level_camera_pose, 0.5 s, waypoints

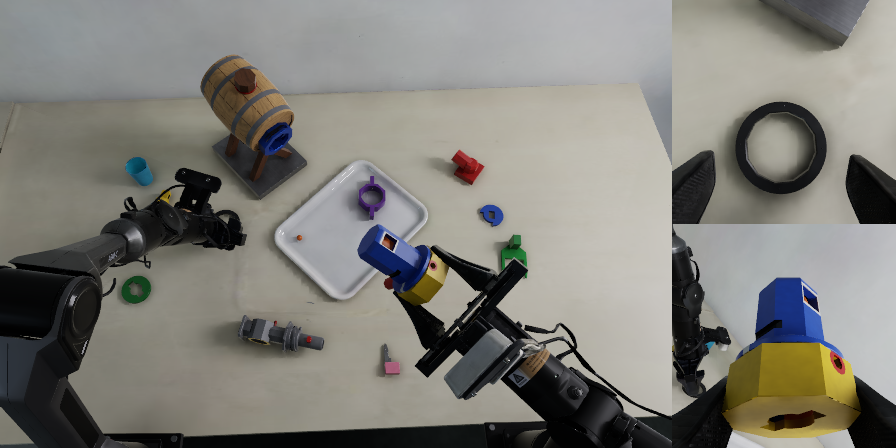R 98 531 193, -72 -5 69, 60 -55 58, 62. L -225 823 403, 18 88 45, 94 -2 -34, 79. Camera 857, 0 90 44, 100 0 0
R525633298428495569560445558062 L444706351518588545594498466079

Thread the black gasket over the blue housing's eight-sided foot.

R525633298428495569560445558049 L445710354517587547594499466080
